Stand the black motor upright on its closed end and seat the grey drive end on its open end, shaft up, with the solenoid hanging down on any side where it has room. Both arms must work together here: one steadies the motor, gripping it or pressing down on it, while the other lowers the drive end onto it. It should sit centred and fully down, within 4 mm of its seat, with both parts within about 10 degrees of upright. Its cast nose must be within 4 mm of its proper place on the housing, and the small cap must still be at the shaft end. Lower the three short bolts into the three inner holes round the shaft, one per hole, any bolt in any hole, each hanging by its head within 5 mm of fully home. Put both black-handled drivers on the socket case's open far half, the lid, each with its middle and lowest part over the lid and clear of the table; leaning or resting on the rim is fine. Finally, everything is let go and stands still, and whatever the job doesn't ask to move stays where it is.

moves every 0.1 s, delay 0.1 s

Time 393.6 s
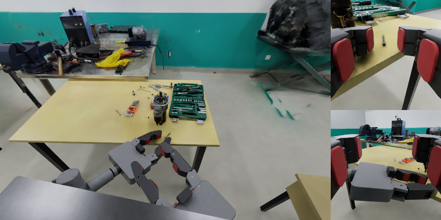C543 R491620320439497579579502562106e628632228 L502666373568521570571504430050e366628267 E511543

L500500500500500500506
L499500500500500500507
hold
hold
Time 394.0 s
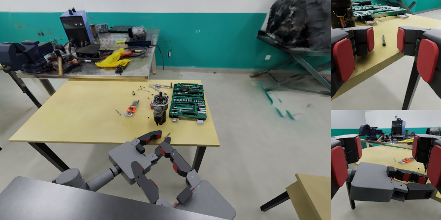C543 R491620320439497579579502562106e628632228 L502666373568521570571504430048e366628267 E511543

L500500500500500500507
hold
hold
hold
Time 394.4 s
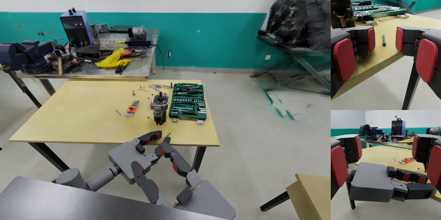C543 R491620320439497579579502562106e628632228 L502666373568521570571504430047e366628267 E511543

L500500500500500500508
hold
hold
L500500500500500500506
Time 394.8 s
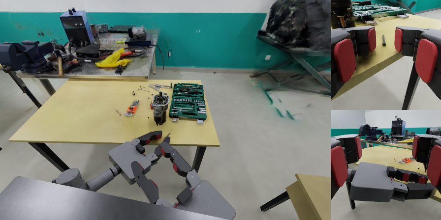C543 R491620320439497579579502562106e628632228 L502666373568521570571504430048e366628267 E511543

L500500500500500500506
hold
L500500500500500500505
L500499500500500500509
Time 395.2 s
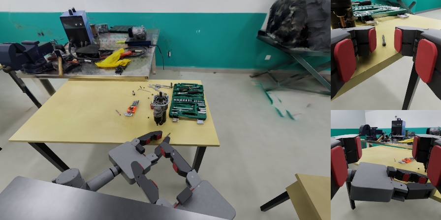C543 R491620320439497579579502562106e628632228 L502666373568521570571504430050e366628267 E511543

hold
hold
L501500500500500500505
L501500500500500500507
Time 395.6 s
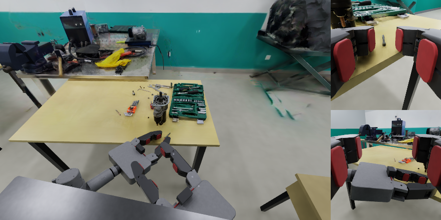C543 R491620320439497579579502562106e628632228 L502666373568521570571504430052e366628267 E511543

hold
hold
L500500500500500500506
L500500500500500500507
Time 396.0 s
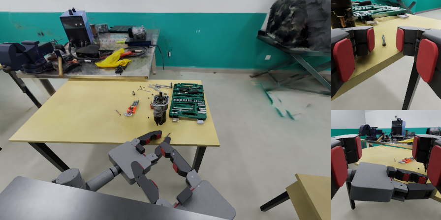C543 R491620320439497579579502562106e628632228 L502666373568521570571504430053e366628267 E511543

hold
hold
L500500500500500500509
hold
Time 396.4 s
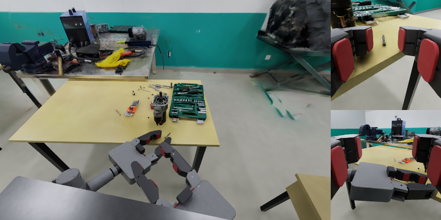C543 R491620320439497579579502562106e628632228 L502666373568521570571504430056e366628267 E511543

hold
L500499500500500500506
L500499500500500500507
hold
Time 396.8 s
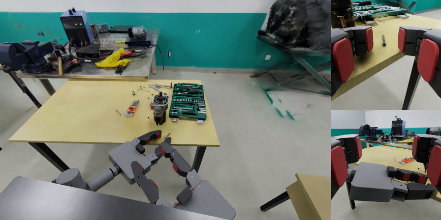C543 R491620320439497579579502562106e628632228 L502666373568521570571504430055e366628267 E511543

hold
L500500500500500500505
hold
hold
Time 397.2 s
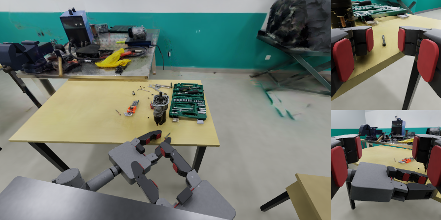C543 R491620320439497579579502562106e628632228 L502666373568521570571504430053e366628267 E511543

hold
L500500500500500500509
hold
hold
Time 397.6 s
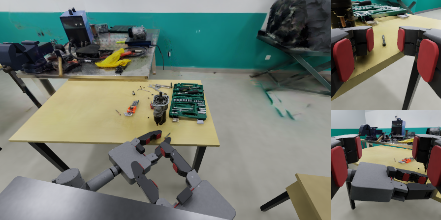C543 R491620320439497579579502562106e628632228 L502666373568521570571504430055e366628267 E511543

L500500500500500500507
L500500500500500500506
hold
hold
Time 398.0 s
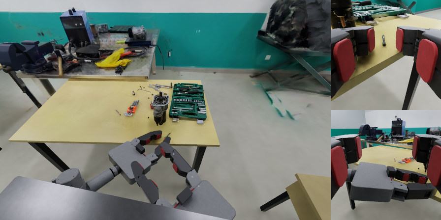C543 R491620320439497579579502562106e628632228 L502666373568521570571504430047e366628267 E511543

L500500500500500500509
hold
hold
L500499500500500500507
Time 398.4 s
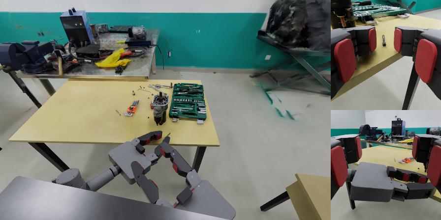C543 R491620320439497579579502562106e628632228 L502666373568521570571504430049e366628267 E511543

hold
hold
hold
L500500500500500500509
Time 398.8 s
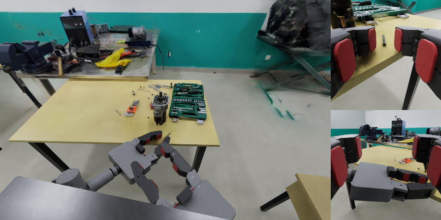C543 R491620320439497579579502562106e628632228 L502666373568521570571504430050e366628267 E511543

hold
hold
L500500500500500500506
L500500500500500500506
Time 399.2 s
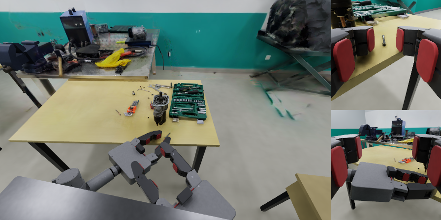C543 R491620320439497579579502562106e628632228 L502666373568521570571504430054e366628267 E511543

hold
hold
L500500500500500500509
hold
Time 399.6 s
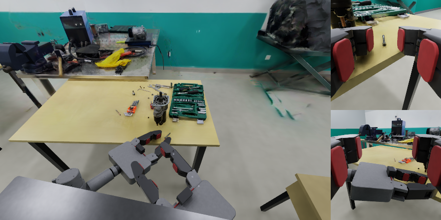C543 R491620320439497579579502562106e628632228 L502666373568521570571504430056e366628267 E511543

hold
hold
L500499500500500500508
L501500501
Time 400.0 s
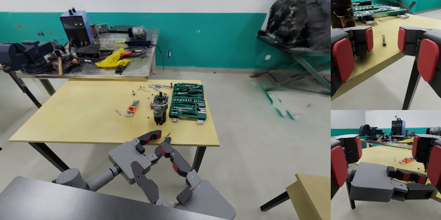C543 R491620320439497579579502562106e628632228 L502666373568521570571504430056e366628267 E511543

L502500503500501500500
L502499503
L502500503500502500506
L502500503
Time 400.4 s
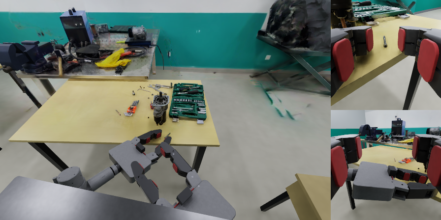C543 R491620320439497579579502562106e628632228 L503666374569521569570504429054e366628269 E511543

L502500503
L502500503500501500500
L502500503
L503500503500502500500
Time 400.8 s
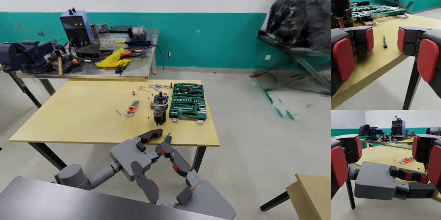C543 R491620320439497579579502562106e628632228 L504666376570521568569505428051e366627271 E511543

L503500502
L502500503500501500506
L502501503
L502500502500502500500
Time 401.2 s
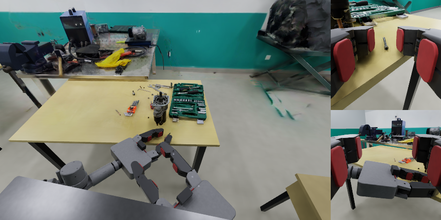C543 R491620320439497579579502562106e628632228 L504666377571521567568505427045e366627274 E511543

L502500502
L502500503
L502500503500501499500
L503500503
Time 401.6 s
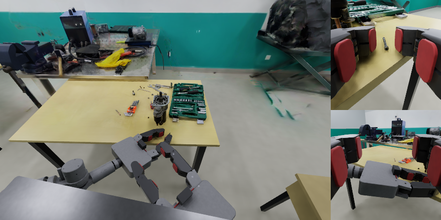C543 R491620320439497579579502562106e628632228 L505667378573521565566504425046e365626276 E511543

L502500503500502500505
L502501502
L502502501
L501501501500500500507
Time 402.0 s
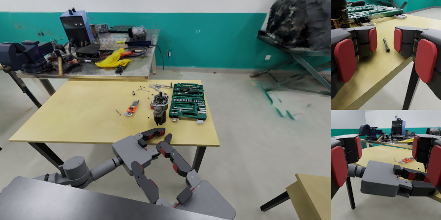C543 R491620320439497579579502562106e628632228 L506667379574521564565504424046e366626277 E511543

L500502500
L500503500
L500503500500500500506
L500503500
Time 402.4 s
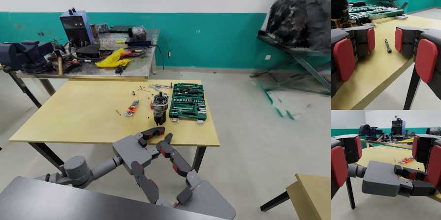C543 R491620320439497579579502562106e628632228 L506667380574520564565504424048e366626277 E511543

L500504499
L500504499
L500500500
L500500500
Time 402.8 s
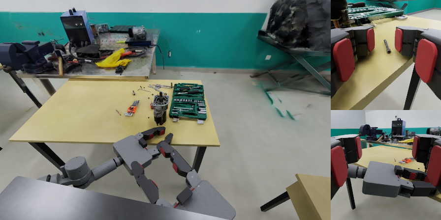C543 R491620320439497579579502562106e628632228 L507667380574519564565504424048e367627276 E511543

L499501500
L499499500
L500499500
hold
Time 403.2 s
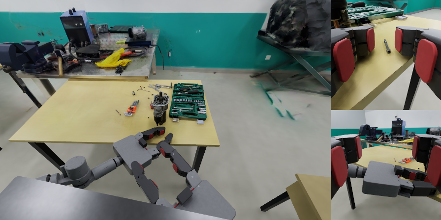C543 R491620320439497579579502562106e628632228 L507667380574520564565504424048e367627277 E511543

L499499500
L499498499
hold
hold
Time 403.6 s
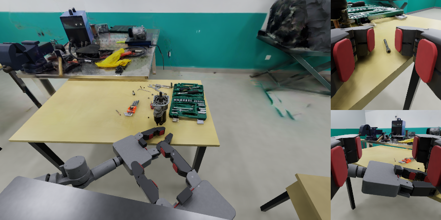C543 R491620320439497579579502562106e628632228 L506667380574520564565504424048e366626277 E511543

hold
L499500499
L498499497
L498499497
L498500497
L499499498
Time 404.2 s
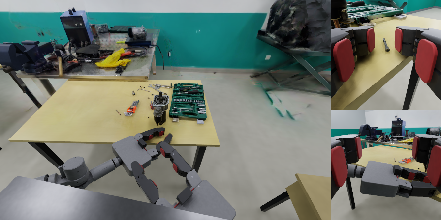C543 R491620320439497579579502562106e628632228 L506667379574520564565504424048e366626276 E511543

L499499498
L498499497
L498500496
L498500496
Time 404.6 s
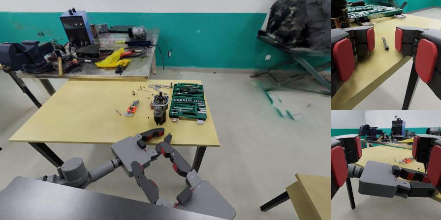C543 R491620320439497579579502562106e628632228 L505667378574521564565504424048e365626275 E511543

L498499498
L499501499500500500460
L500503500500500500460
L500502500500500500496
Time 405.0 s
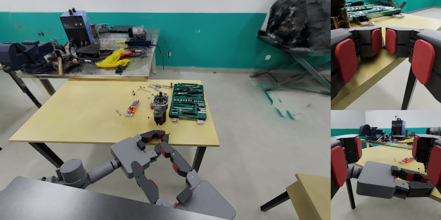C543 R491620320439497579579502562106e628632228 L505667376574521564564505424006e364626275 E511543

hold
hold
L500501500
hold
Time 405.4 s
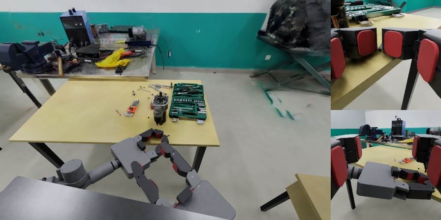C543 R491620320439497579579502562106e628632228 L505667376574521564564505423002e365626274 E511543

hold
hold
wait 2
L499492499
L498483498
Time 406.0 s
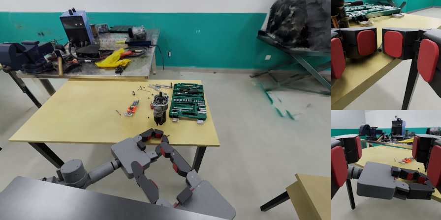C543 R491620320439497579579502562106e628632228 L505667376574521564564505424002e364625275 E511543

L493480499
L490478500500502500499
L478477501499506501499
L467474502499509501499
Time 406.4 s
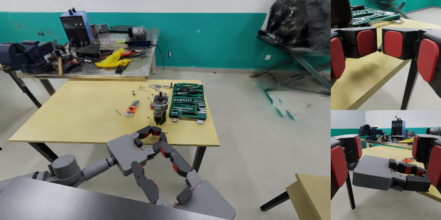C543 R491620320439497579579502562106e628632228 L501659375576521562562504422002e357618280 E511543

L463473503500509502499
L464473502499509502499
L464473502499510502499
L463473503499510502499
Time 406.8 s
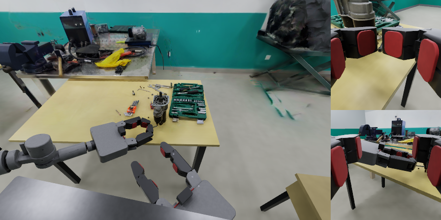C543 R491620320439497579579502562106e628632228 L486646378583523551552504415002e341598285 E511543

L465472502499510501499
L465475501499509501499
L480486500499505501499
L497496498e498491503
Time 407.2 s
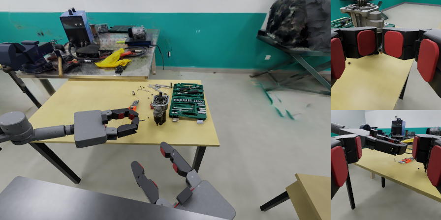C543 R491620320439497579579502562106e628632228 L471635380588525541541505409002e335587282 E511543

L501500498
hold
hold
hold
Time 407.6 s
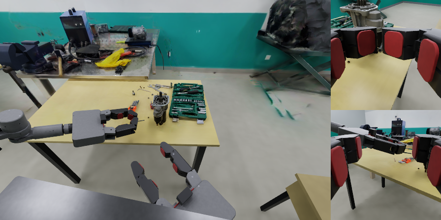C543 R491620320439497579579502562106e628632228 L471636379588526539540503408002e335585282 E511543

L497500500e499497500
L490500502498500502499e496487502
L482498503495500504499e494474504
L476495503493500506499e493461506
L474492503491500507499e494451508
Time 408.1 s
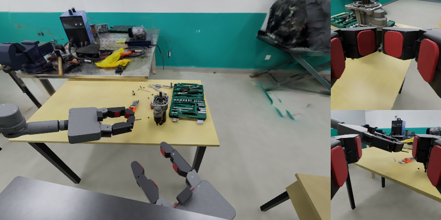C543 R491620320439497579579502562106e628632228 L465634380587531538540501408002e333577284 E511543

L476487501490500508499e498443510
L481483498490500509499e503437511
L488482494489501510499e510434513
L497479490489502510499e518434514
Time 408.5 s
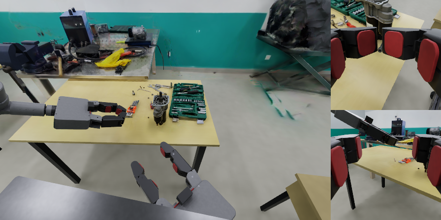C543 R491620320439497579579502562106e628632228 L456628380582546532540492409002e334553288 E511543

L508481483489503510499e524439515
L515483478490503509499e528444514
L518489474490503509499e531450512
L520491474490503509499e531459511
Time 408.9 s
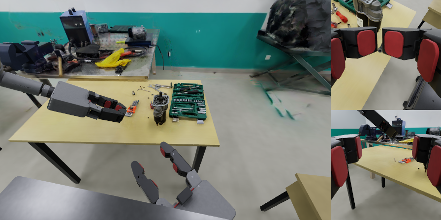C543 R491620320439497579579502562106e628632228 L460620373576562521539483409002e343529294 E511543

L519496475492503508499e529468510
L515498479494502505499e522477506
L509499487496501503499e513487503
L504500495e505495502
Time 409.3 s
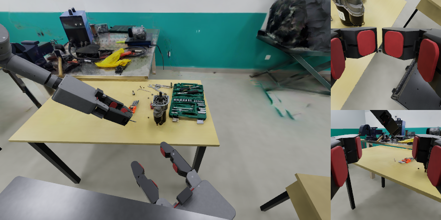C543 R491620320439497579579502562106e628632228 L467617364570570511537477410002e354516297 E511543

hold
hold
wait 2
L498500500501501502499e502498500
L494501500502504506499e510492503
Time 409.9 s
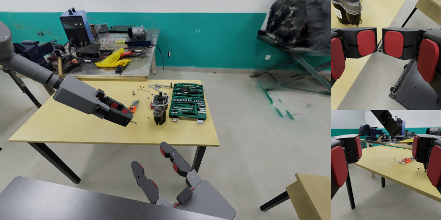C543 R491620320439497579579502562106e628632228 L467618363570571510537476410002e356514298 E511543

L490502500504509512499e521486507
L487501500505512518499e532480510
L486499498506514523499e541478512
L486496498507516526499e550479514
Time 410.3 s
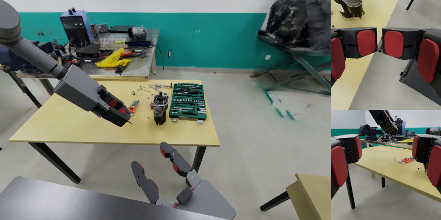C543 R491620320439497579579502562106e628632228 L463618363555584506528489405002e366509301 E511543

L491492497507517528499e559482515
L499487494507516528499e564487516
L506484490507516526499e566493513
L513483486506514524499e567499511
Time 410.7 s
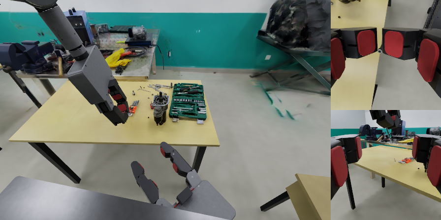C543 R491620320439497579579502562106e628632228 L461613361519598507505506400002e390502307 E511543

L518484480505512521499e564505509
L520487476504511518499e559509505
L519490474502509514499e550511503
L516493474501507511499e541511501
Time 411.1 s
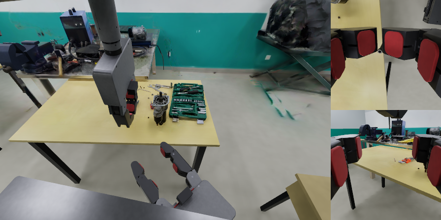C543 R491620320439497579579502562106e628632228 L469606352492599513485512402002e415504310 E511543

L510495479501505507499e528509500
L505498488500503504499e515506500
L502499496e507503500
hold
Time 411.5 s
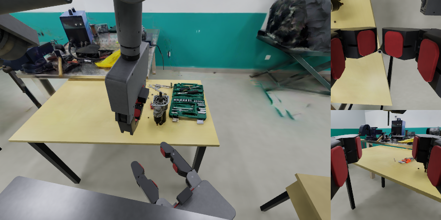C543 R491620320439497579579502562106e628632228 L473604345485598514477511403002e427507310 E511543

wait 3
B505501497
B510501495
B514502493
B518503491
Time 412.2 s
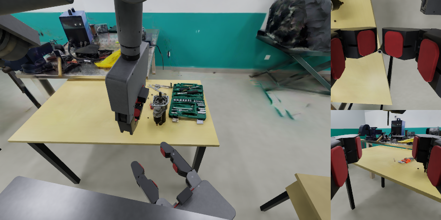C543 R491620320439497579579502561106e628632228 L473604345484598514477510403002e427507311 E511543

B520503490
B520503490
B520503490
B520503489
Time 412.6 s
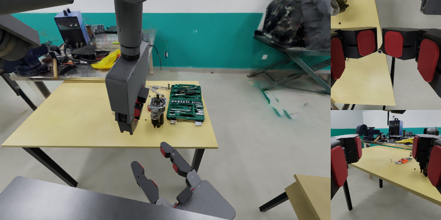C543 R487618318438497578578502562106e625630228 L469602343484598514478510403002e423505308 E511543

B520504489
B520504489
B520504489
B520504490
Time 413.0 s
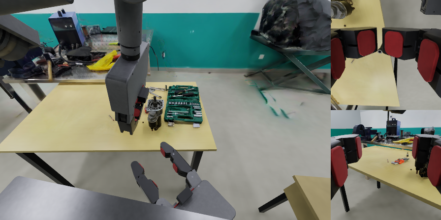C542 R484616318438497579579502562106e621627227 L466600343484598514478510403002e420503308 E511543

B520504489
B520504489
B520504489
B520503489
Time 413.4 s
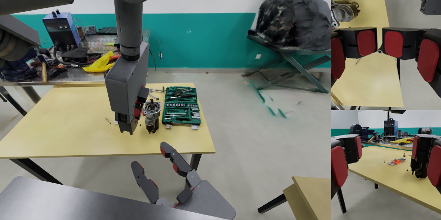C543 R487618318439497579579502561106e624630226 L469602343484598514478510403002e423505308 E511543

B520503490
B520503489
B520503489
B520504489
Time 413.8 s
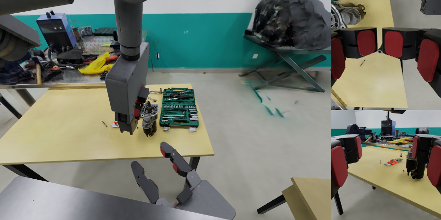C543 R487620317438497578578502562106e625631226 L469604341484598514478510403002e423507307 E511543

B520504489
B520504489
B520504489
B520503489
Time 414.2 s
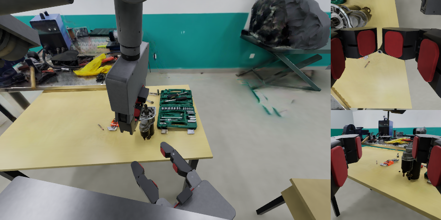C543 R486616316438497579579502562106e623628224 L468601340484598514478510403002e422504306 E511543

B520503489
B520503490
B520503490
B520503489
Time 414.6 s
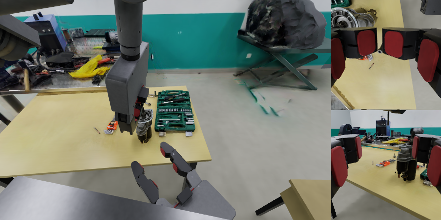C544 R486621314438497579579502562106e623632222 L468605339484598514478510403002e422508304 E511543

B520503489
B520503489
B520503489
B520503489
